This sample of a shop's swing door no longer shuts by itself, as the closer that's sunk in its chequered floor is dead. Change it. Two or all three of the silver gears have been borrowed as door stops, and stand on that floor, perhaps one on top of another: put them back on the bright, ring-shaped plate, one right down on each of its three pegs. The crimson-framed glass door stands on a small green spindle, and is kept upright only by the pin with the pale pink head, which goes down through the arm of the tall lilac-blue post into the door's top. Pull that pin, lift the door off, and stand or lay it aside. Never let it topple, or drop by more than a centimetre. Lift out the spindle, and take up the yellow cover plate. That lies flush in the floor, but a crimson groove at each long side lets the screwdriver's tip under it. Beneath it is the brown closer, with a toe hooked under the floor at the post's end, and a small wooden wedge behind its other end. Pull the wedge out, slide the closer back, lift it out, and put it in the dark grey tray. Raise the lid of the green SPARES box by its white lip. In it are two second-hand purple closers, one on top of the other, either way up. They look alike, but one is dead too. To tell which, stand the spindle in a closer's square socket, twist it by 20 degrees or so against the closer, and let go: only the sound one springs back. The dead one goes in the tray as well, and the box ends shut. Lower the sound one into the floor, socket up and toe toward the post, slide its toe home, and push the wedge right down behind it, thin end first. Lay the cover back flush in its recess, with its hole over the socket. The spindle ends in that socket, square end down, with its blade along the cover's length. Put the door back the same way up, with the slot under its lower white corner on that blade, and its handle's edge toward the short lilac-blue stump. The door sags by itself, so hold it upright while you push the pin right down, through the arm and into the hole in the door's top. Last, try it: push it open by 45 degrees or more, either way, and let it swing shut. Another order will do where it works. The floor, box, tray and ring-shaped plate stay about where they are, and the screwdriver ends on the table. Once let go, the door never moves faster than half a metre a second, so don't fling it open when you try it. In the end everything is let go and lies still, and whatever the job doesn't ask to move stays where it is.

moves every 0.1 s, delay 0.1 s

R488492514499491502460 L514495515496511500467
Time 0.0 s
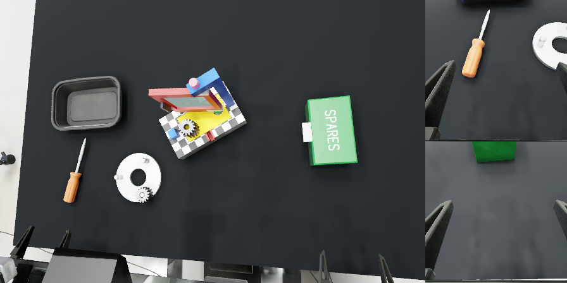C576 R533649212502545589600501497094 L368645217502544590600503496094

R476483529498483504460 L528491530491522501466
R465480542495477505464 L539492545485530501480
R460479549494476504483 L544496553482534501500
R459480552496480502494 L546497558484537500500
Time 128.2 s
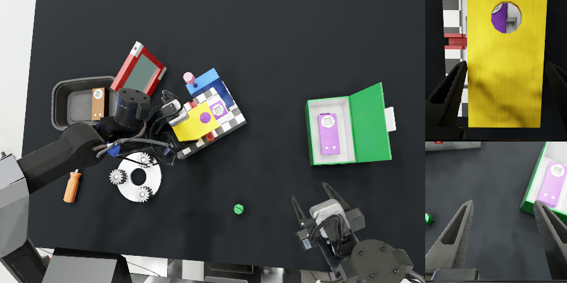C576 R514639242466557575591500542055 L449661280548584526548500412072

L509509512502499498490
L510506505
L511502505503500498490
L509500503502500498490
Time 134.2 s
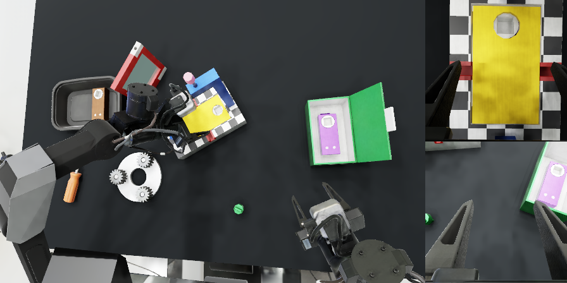C576 R514639242466557575591500542055 L453668285555578530548500412083

hold
hold
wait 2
L504491488499506497460
L508481477497511494460
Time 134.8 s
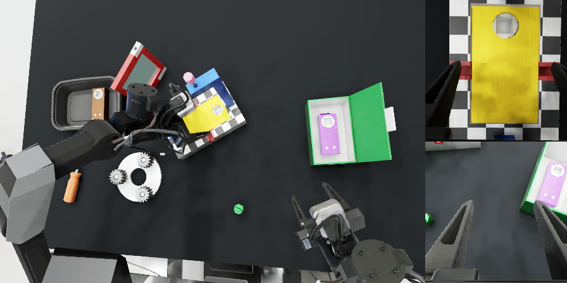C576 R514639242466557575591500542055 L454667285556577529547499412076

L515484456498521491469
L520494441499528489488
L522503431499531489500
L523505431500530489500
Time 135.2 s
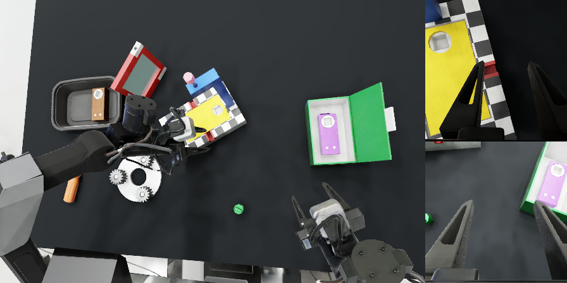C576 R514639242466557575591500542055 L460662266572569507516493402039

L522505435501528489500
L521503438501526489500
L519504445501523490500
L517506450501521491500
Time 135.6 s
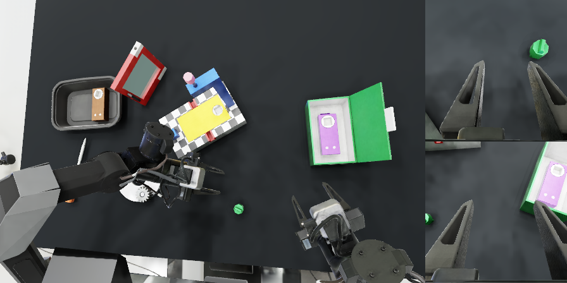C576 R514639242466557575591500542055 L469662242580557478476496403039

L513514464500514494500
L511519475499509497500
L508520485499505499500
L506518491
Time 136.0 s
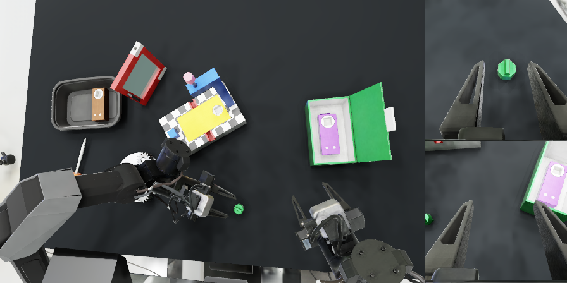C576 R514639242466557575591500542055 L474666229579550465459500409039

L505515495
L504513496
L503509496
L501506497
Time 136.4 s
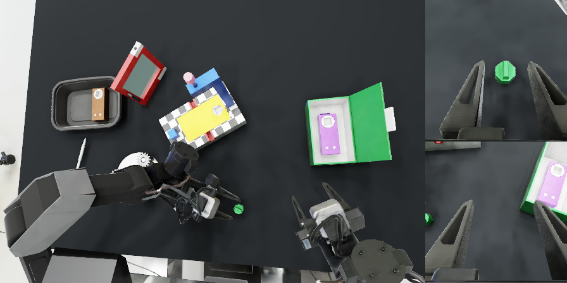C576 R514639242466557575591500542055 L475669228579550464459500409039

L501504498
L500504498
L500503498
L500503498
L500503498
L500502499
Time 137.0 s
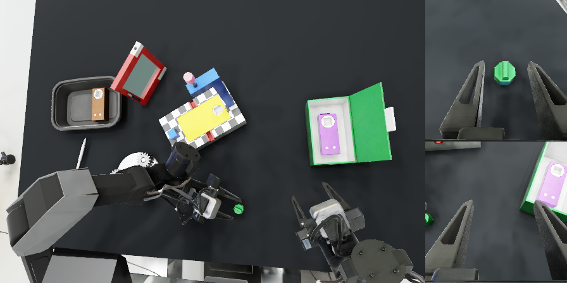C576 R514639242466557575591500542055 L476670228579550464458500409039

hold
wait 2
L502507500
L504514499
L503517498
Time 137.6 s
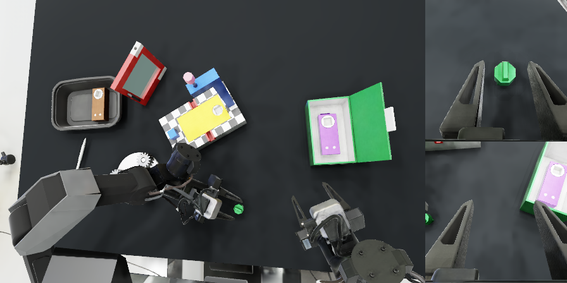C576 R514639242466557575591500542055 L476672228579550464458500409039

L500516498
L499509500
L499504501
L500501502
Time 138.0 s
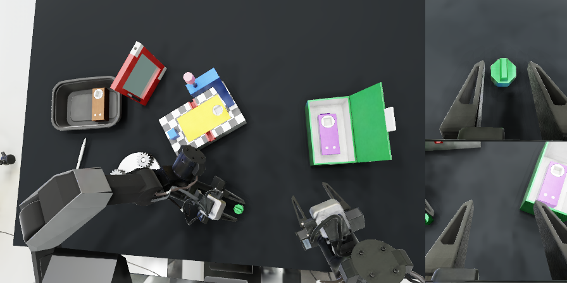C576 R514639242466557575591500542055 L477676227578550463458500409039

hold
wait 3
L499500501500499500461
L499500501500499500461
L500499500500500500477
